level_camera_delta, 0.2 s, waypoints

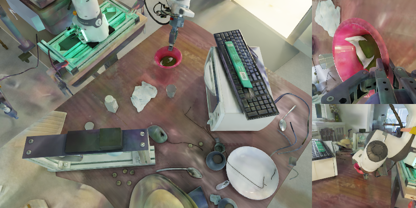R 69 887 788, -22 74 -64, 23 67 70, 10. Camera 965, -1 89 45, 100 1 0

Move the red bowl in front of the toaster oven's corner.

R546502545500478500490
